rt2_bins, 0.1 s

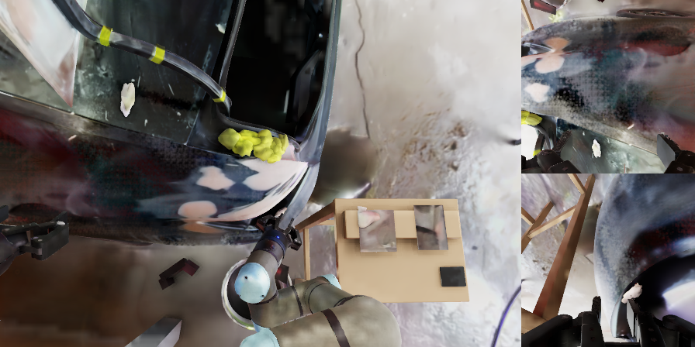R 479 -87 890, 60 -27 -75, 38 93 -3, 30. L 375 358 1380, 50 0 -87, -1 100 -1, 87. Camera 339 38 2003, 23 -3 -97, 12 -99 6

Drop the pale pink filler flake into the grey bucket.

0 128 128 128 128 128 128 169 128 128 128 128 128 128 1
